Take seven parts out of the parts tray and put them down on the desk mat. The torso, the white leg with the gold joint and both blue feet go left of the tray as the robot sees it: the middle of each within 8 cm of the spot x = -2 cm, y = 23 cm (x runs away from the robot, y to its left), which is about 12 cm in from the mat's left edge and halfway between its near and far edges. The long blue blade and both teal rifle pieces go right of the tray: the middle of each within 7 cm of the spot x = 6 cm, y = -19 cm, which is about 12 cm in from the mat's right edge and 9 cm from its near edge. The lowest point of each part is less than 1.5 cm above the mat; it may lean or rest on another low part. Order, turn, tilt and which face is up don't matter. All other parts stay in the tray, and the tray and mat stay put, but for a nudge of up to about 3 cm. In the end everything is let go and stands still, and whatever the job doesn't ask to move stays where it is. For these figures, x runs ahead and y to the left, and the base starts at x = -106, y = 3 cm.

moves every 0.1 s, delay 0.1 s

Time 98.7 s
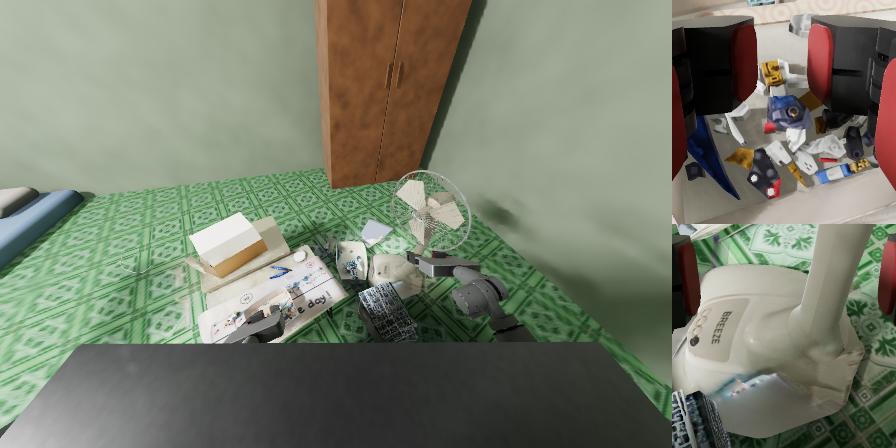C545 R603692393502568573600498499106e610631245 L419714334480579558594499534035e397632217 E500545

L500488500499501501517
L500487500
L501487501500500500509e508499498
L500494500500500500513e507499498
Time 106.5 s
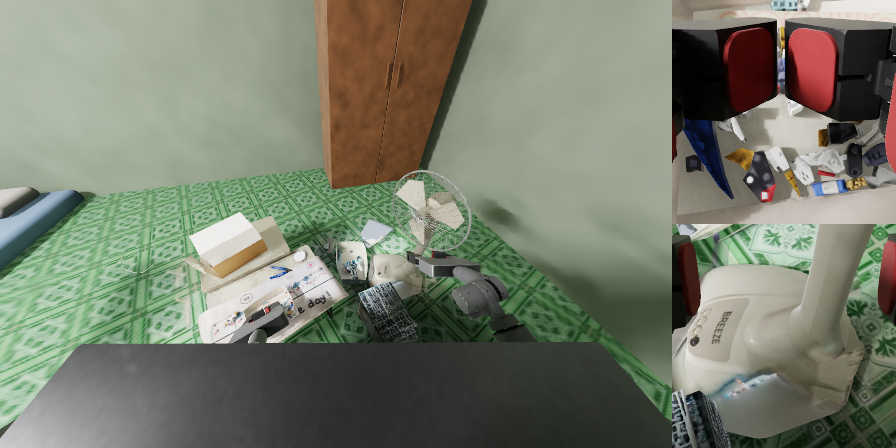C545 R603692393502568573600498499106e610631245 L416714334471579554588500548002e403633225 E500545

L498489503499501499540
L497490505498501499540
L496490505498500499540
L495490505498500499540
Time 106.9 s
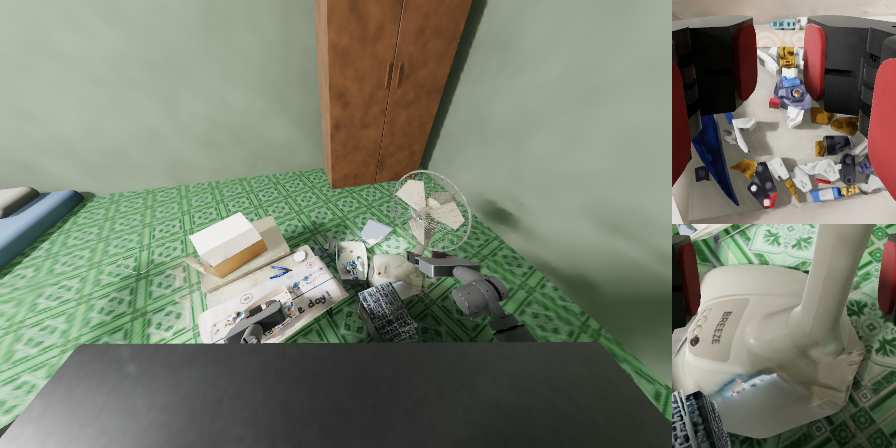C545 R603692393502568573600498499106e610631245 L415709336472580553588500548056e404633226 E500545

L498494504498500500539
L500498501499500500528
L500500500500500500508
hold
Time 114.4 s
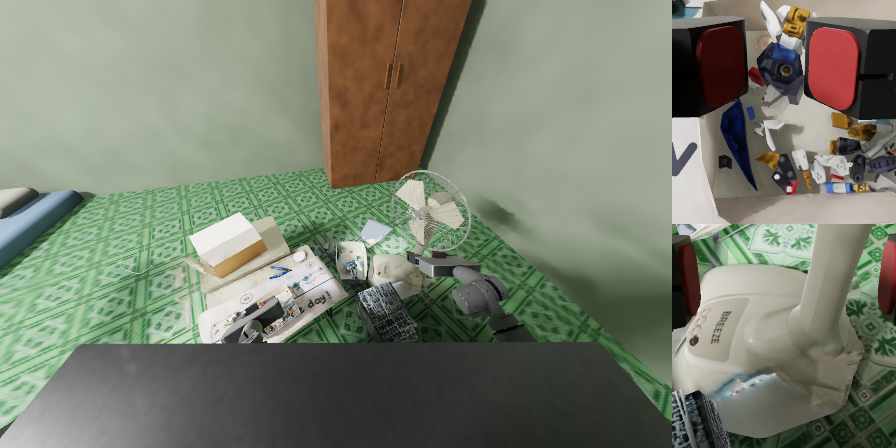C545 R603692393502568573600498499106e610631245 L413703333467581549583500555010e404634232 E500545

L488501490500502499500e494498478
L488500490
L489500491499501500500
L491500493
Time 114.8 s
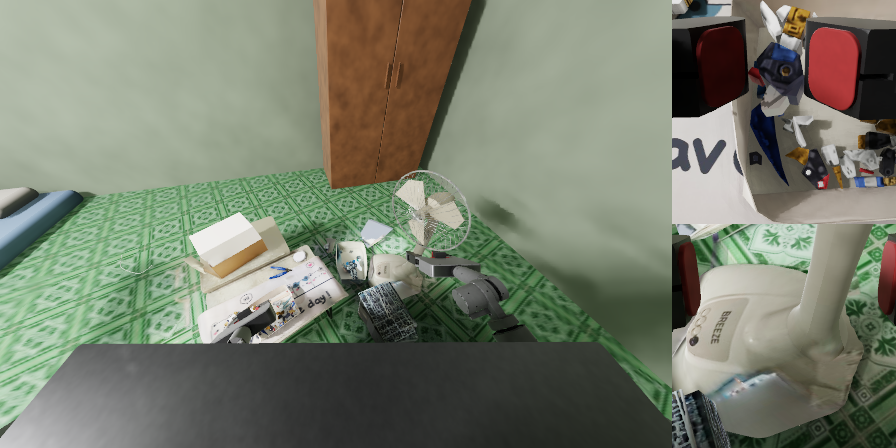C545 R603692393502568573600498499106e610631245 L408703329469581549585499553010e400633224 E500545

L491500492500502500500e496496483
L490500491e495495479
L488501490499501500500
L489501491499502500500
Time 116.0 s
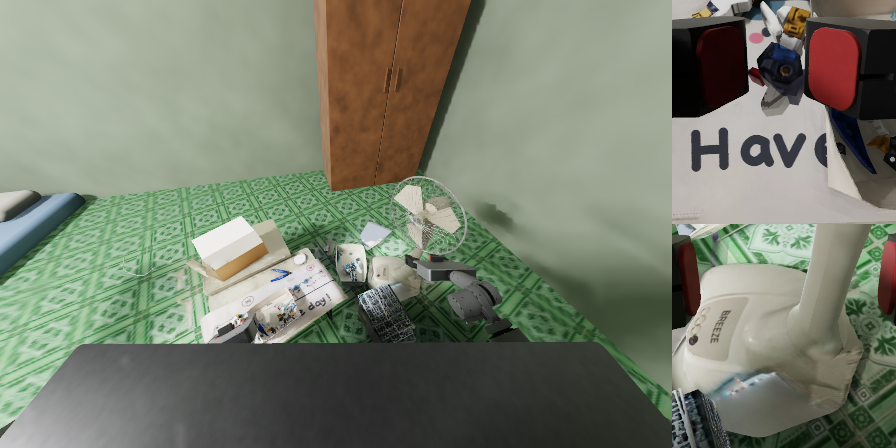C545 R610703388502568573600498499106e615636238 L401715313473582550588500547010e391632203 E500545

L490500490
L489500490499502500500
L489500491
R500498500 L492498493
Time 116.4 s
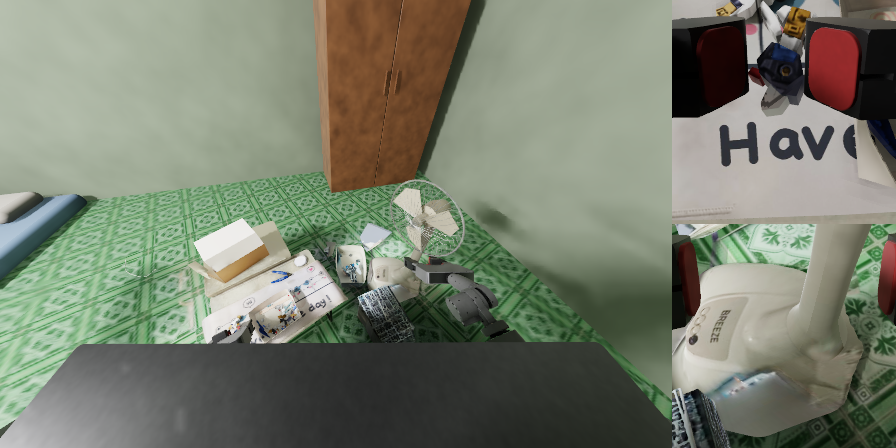C545 R609704387502568573600498499106e613632237 L395716308474583550589500545010e380624200 E500545

L491502493500502500500e479489502
L491505493
L490507492499502500500
L491506492e464491519
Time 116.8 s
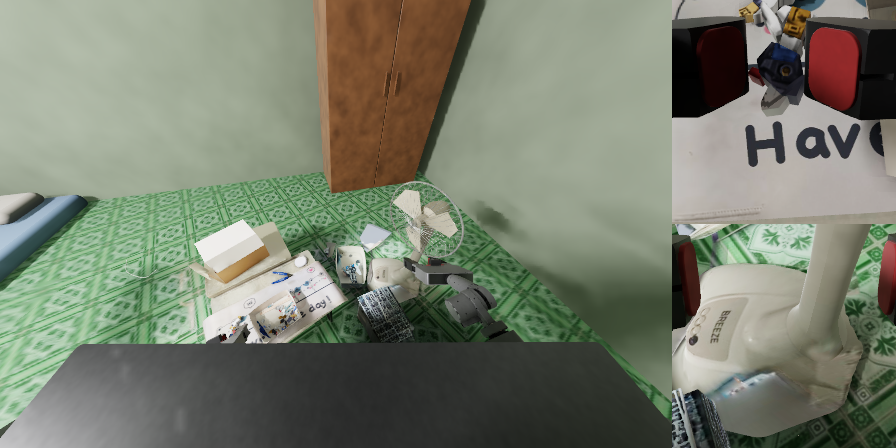C545 R600703389502568573600498499106e605630239 L383716307475583551590500543010e363619202 E500545

L490506492499502499500e462490520
L489505494
L494508496
L497512497
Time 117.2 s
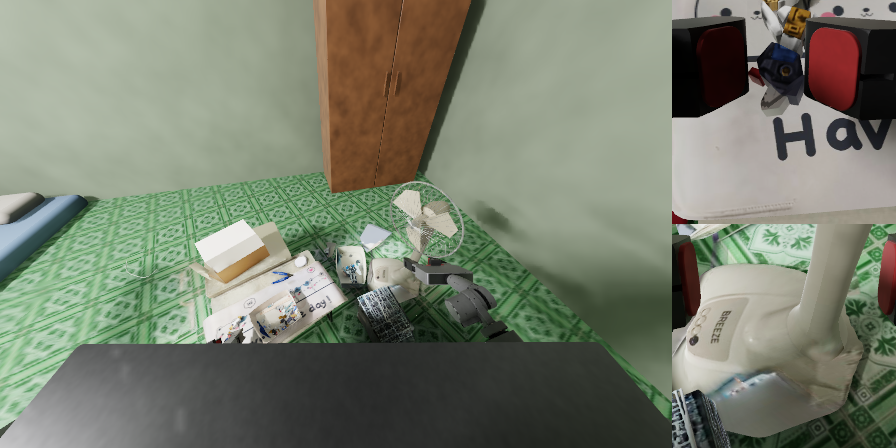C545 R600703389502568573600498499106e605630239 L378719304477583550591500541009e352615207 E500545

L497513497
L497513498
L498511499
L499511499
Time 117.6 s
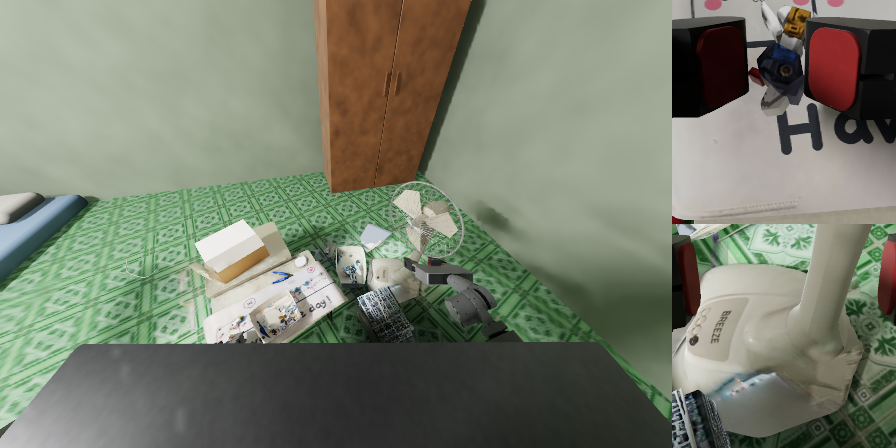C545 R600703389502568573600498499106e605630239 L378725303477584550591500541009e351615207 E500545

L500513500
L500513501
L500512500
L500510500
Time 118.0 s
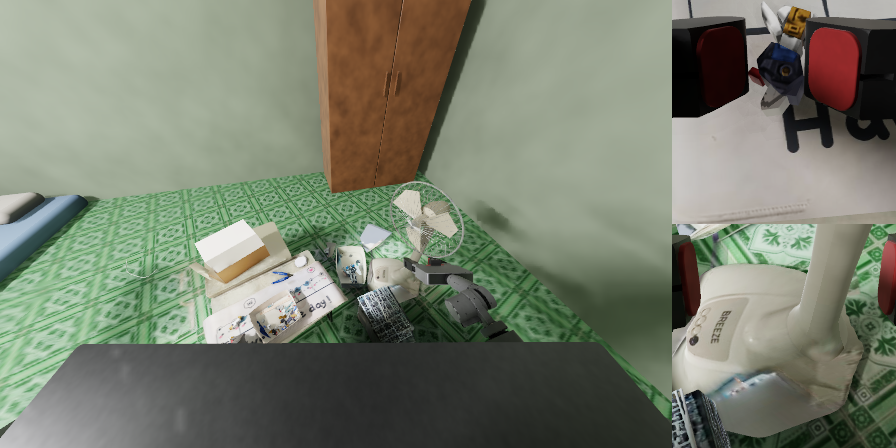C545 R600703389502568573600498499106e605630239 L377730302477584550591500541009e352615207 E500545

L500510501
L500508501
L501506500
L500504500
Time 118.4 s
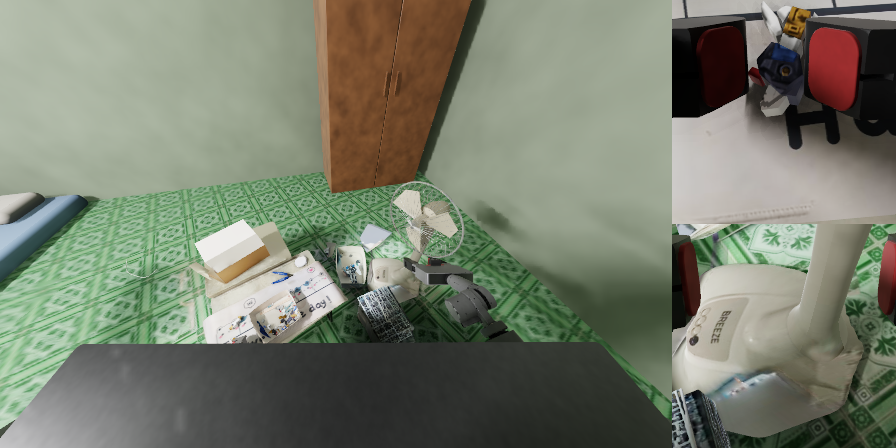C545 R600703389502568573600498499106e605630239 L377734302477584550591500541009e353616208 E500545

L500502500
L500501500500500500514
L500499500500500500505
L500498500500500500527
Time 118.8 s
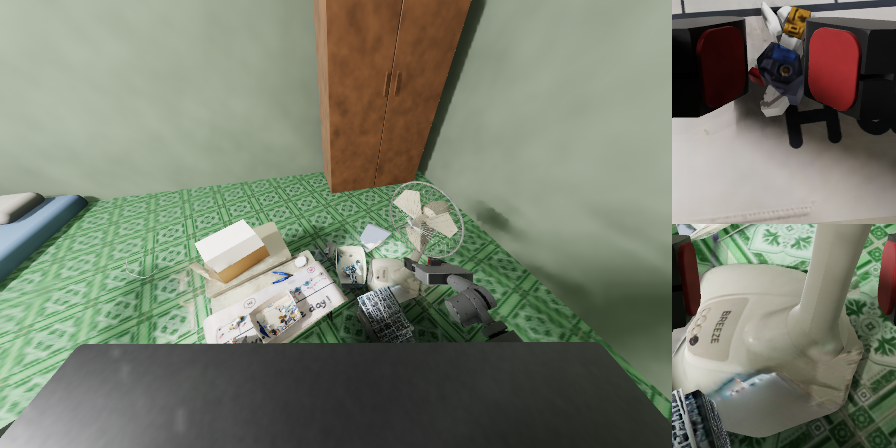C545 R600703389502568573600498499106e605630239 L377735302477584550591500541010e353616208 E500545

L500498500500500500527
L500496500500500500516
L501494501501500500523
L500490500500500500507
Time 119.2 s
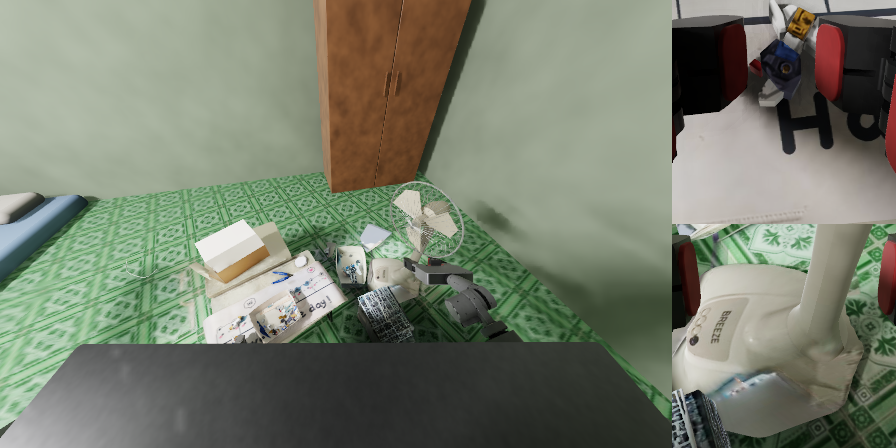C545 R600703389502568573600498499106e605630239 L378734303477583551591500541039e353616208 E500545

L499486500500500500513e493498503
L499492499e494499504
L499492500500500500521
L500488500500500500526
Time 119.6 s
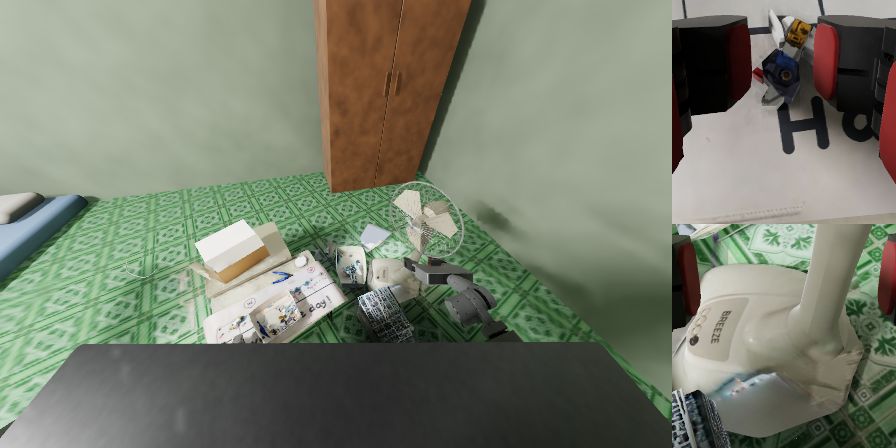C545 R600703389502568573600498499106e605630239 L378730303478583551591500541057e351615208 E500545

L500486500
L500486499500500500540
L500486500500500500532
L499486500500500500512
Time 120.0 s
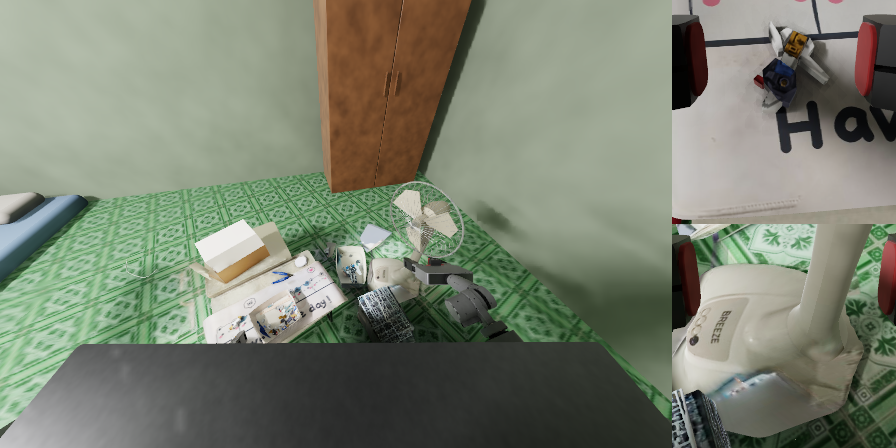C545 R600703389502568573600498499106e605630239 L378724303478583550591499541101e350614208 E500545

L500490500
L500490500
L500487500
L499486500
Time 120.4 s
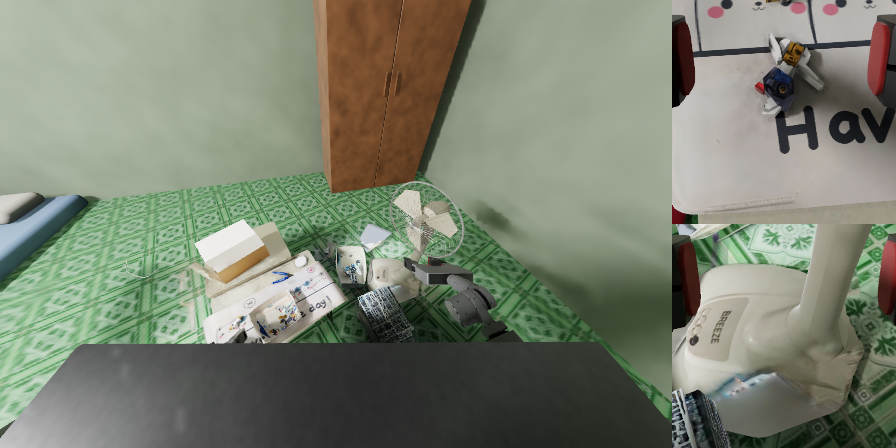C545 R600703389502568573600498499106e605630239 L378719303478583550591499541106e349613208 E500545

L499489500
L500495500
hold
Le504501496
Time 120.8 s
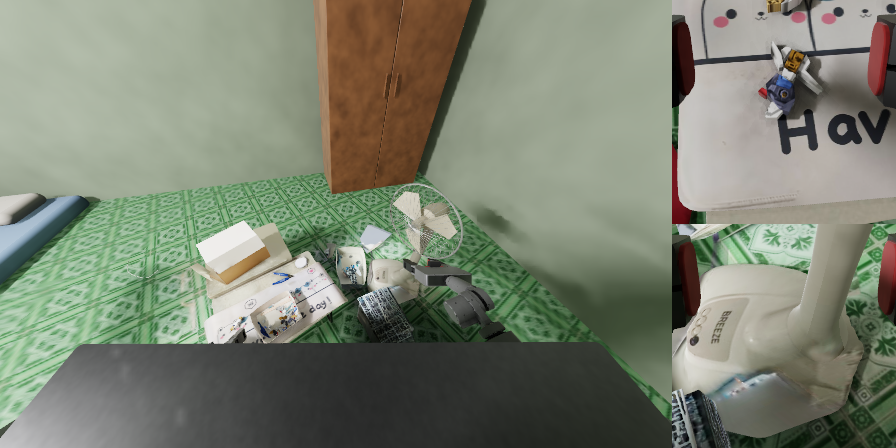C545 R603710389503568573600498498106e607634239 L381723304478583551591500540106e349617212 E500545

Le506501492
Le507501491
Le507501491
L504499503500503500500
L509499507500506500500
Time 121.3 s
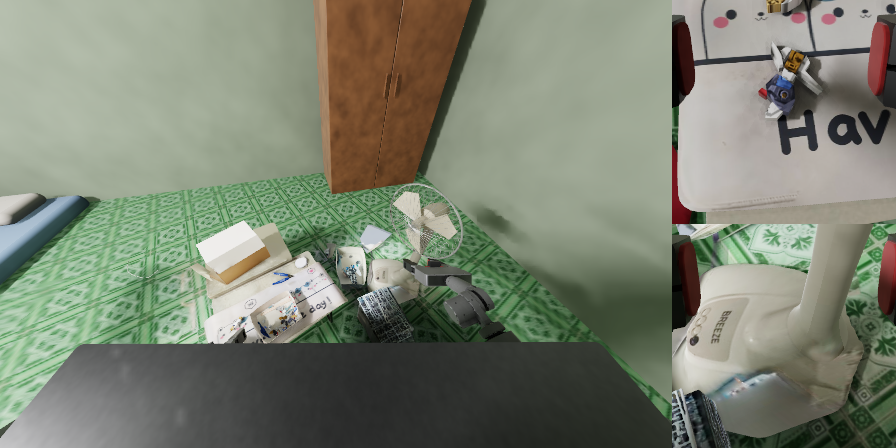C545 R603710389503568573600498498106e607634239 L382723304478583551592500540106e348617214 E500545

L509499508500507500500
L510500509500507500500
L511500508499507500500
L511499509499508500500
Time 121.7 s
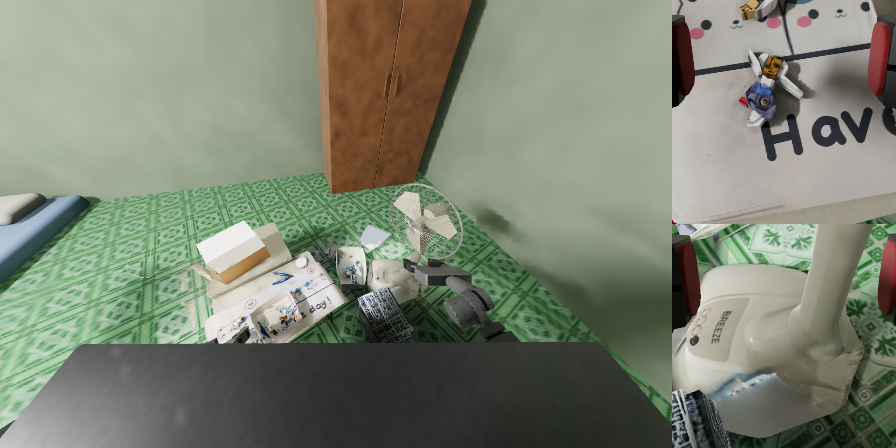C545 R603710389503568573600498498106e607634239 L385723307483583553595500531106e344616219 E500545

L510499509500508500500e492495511
L509500507500506500500e497497501
L509500507500506500500
L510500507500507500500
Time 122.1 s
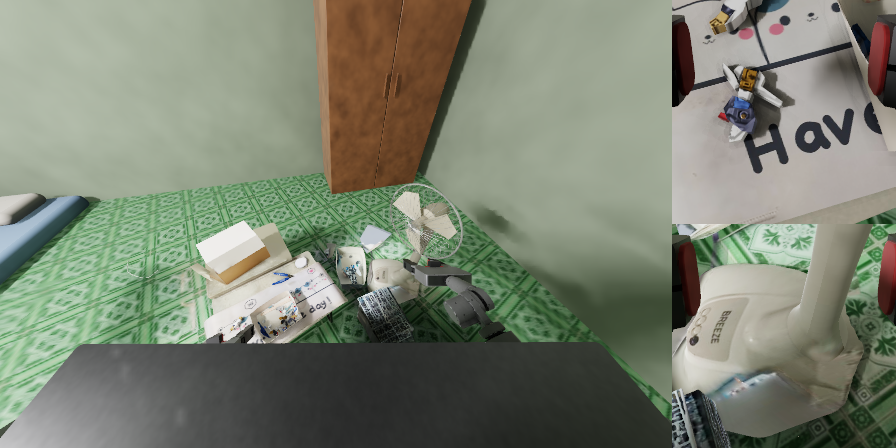C545 R604710389503568573600498498106e607634239 L389723311488584554598500521106e341614226 E500545

L511499509500508500500
L511499509500508500500
L508500506500506500500
L509500506499506500500
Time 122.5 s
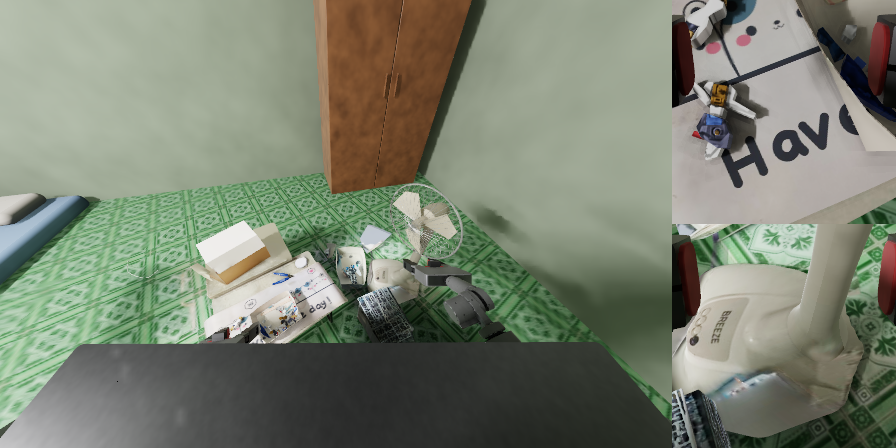C545 R604710389503568573600498498106e607634239 L394723314495584555599500510106e339612229 E500545

L510500508499508500500
L511499510500508500500e498497500
L511499509500508500500e501500495
L508500507500506500500
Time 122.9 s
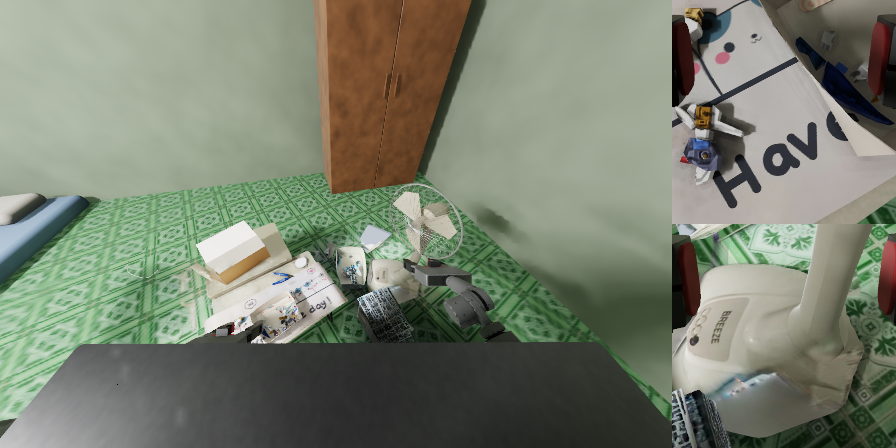C545 R604710389503568573600498498106e607634239 L398723318500584554600500499106e337610232 E500545

L510500507500506500500e501500497
L510499508500507500500e501500497
L510499509500507500500
L512500508499508500500
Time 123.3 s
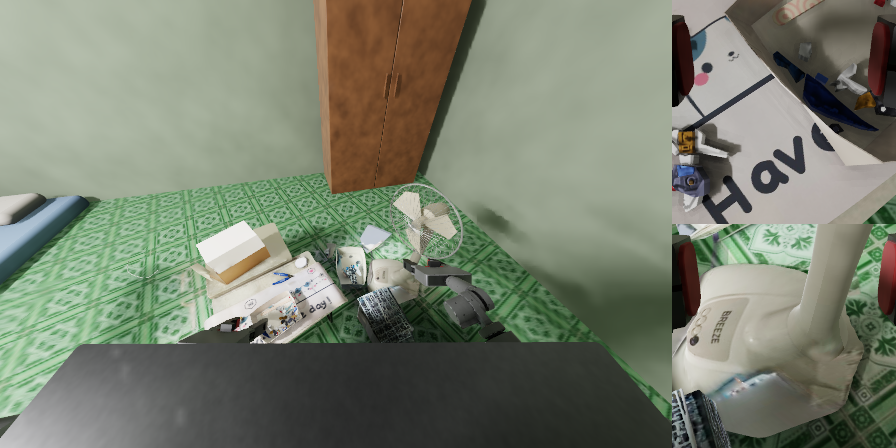C545 R603710389503568573600498498106e607634239 L402723321506584554599500489106e337610232 E500545

L509500506500506500500
L508500506500506500500e501500498
L510499509500508500500e501500500
L512500508499508500500
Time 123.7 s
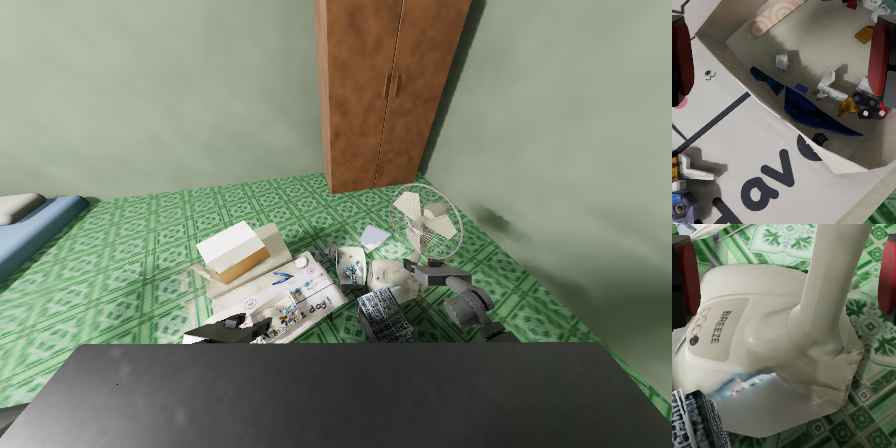C545 R604710389503568573600498498106e607634239 L406723324511584553598500478106e336609235 E500545

L512500508499508500500
L509500506500506500500
L508500507500506500500e500500504
L511500508500507500500e500500506
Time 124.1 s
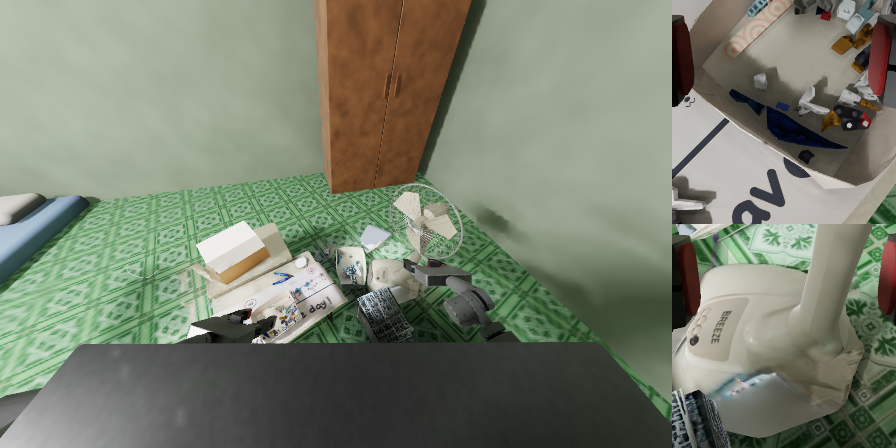C545 R604710389503568573600498498106e607634239 L411723327517585550595500468106e335608239 E500545

L512499508500507500500
L512499510500508500500
L509500508500506500500
L508500506500506500500e501500505
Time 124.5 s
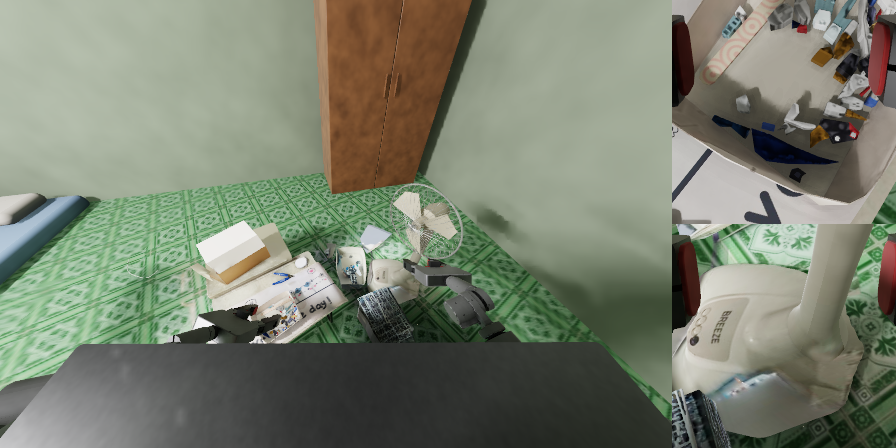C545 R604710389503568573600498498106e607634239 L416723331522585548591500459106e335607244 E500545

L510499508500507500500e501499507
L511499509499507500500
L511499507499507500500
L509499507500506500500e502500506
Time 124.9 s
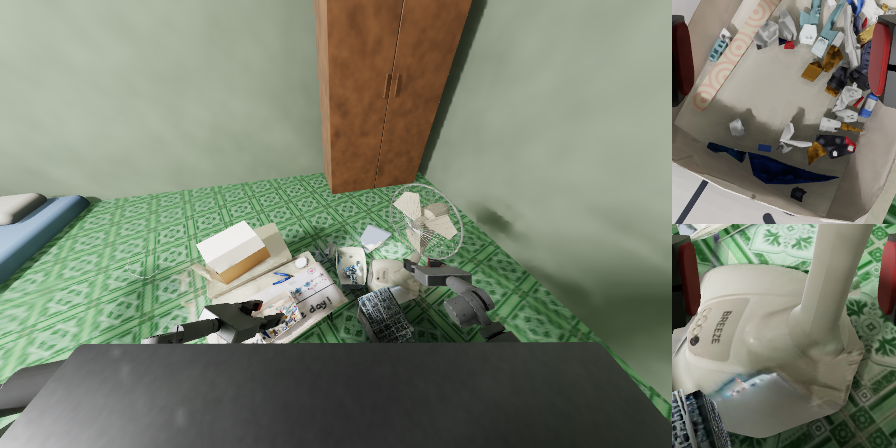C545 R604710389503568573600498498106e607634239 L420723334527585545586500449106e335606248 E500545

L505500505500503500500e503504497
L505501503500503500500
L506500504500505500500
L506499505500505500500
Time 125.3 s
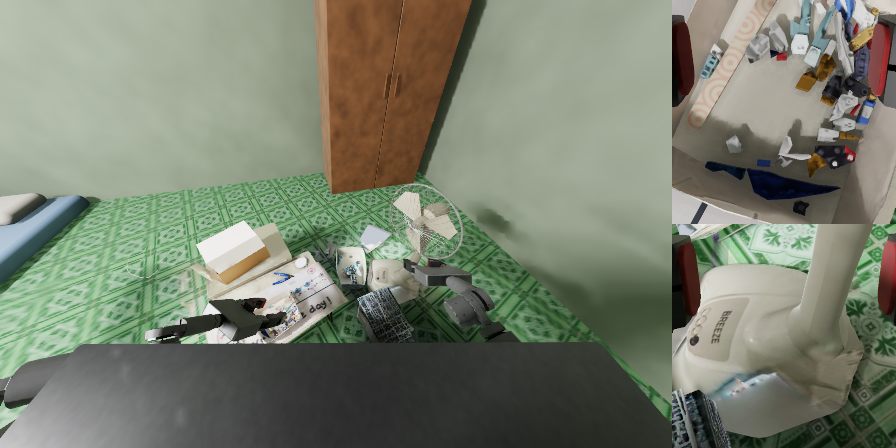C545 R604710389503568573600498498106e607634239 L422723336530585543583500444106e335607250 E500545

L506499505500504500500e502502503
L505499505500503500500e503504500
L505499504500503500500
L505500503500503500500
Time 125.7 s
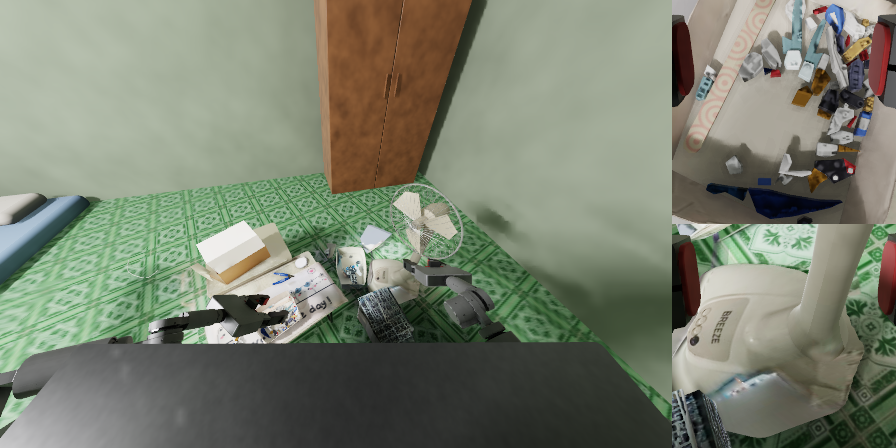C545 R604710389503568573600498498106e607634239 L424723338532585542579500439106e336606253 E500545

L504500503500503500500
L503499504
L503499503500502500500e503505497
L502500502e504506495
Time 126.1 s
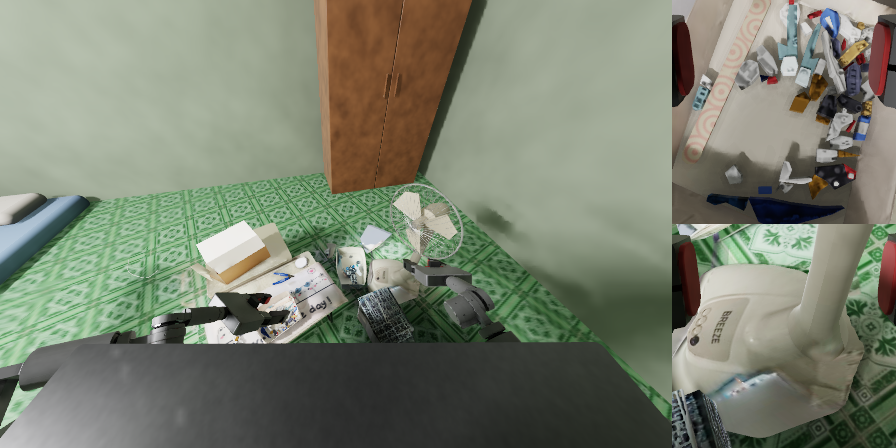C545 R604710389503568573600498498106e607634239 L426723339534585540577500436106e336606255 E500545

L503501501499502499500
L502502501
L503502501500501500500e504506496
L502501502501502500500e505507495
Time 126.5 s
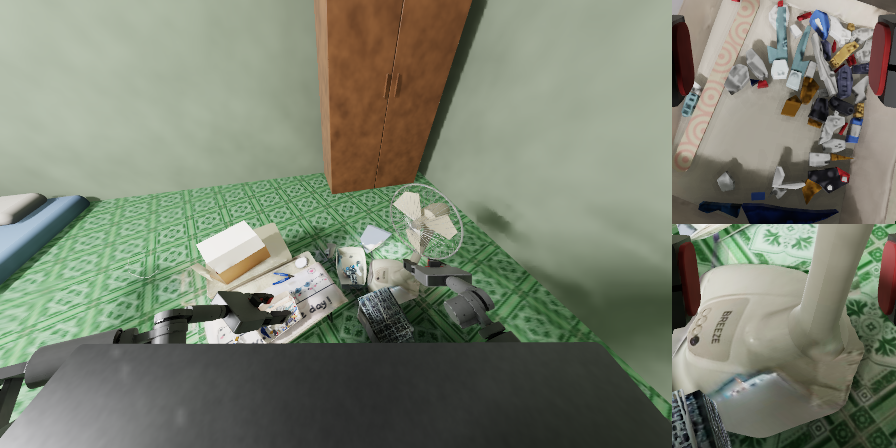C545 R604710389503568573600498498106e607634239 L427724340535585539575499434106e337607255 E500545

L503502502
L503502502500501500500
L503501502500502500500
L502502502
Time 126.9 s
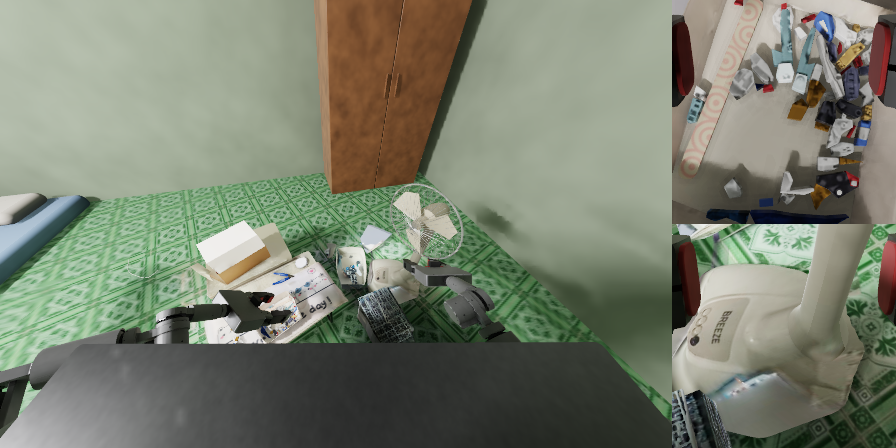C545 R604710389503568573600498498106e607634239 L428725340536585539574500432106e338609254 E500545

L502502501500501500500
hold
Le503504497
Le503504497
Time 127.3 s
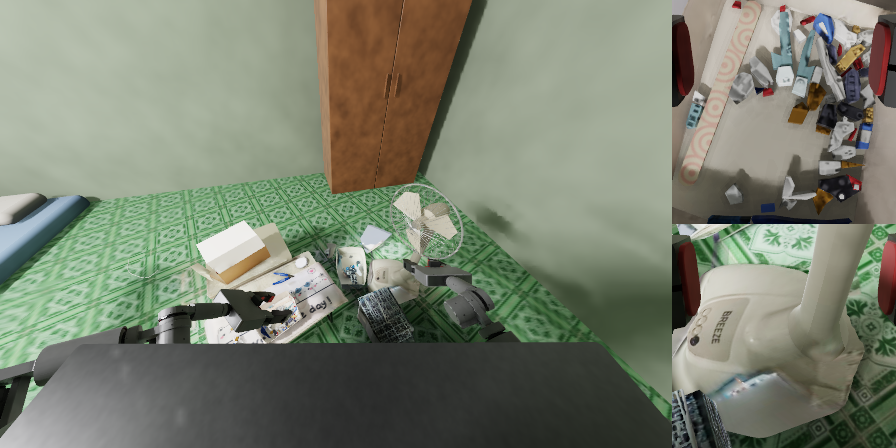C545 R604710389503568573600498498106e607634239 L428725341536585538573500431106e339609255 E500545

hold
hold
hold
L504503502498502499460
L508508503496504497460
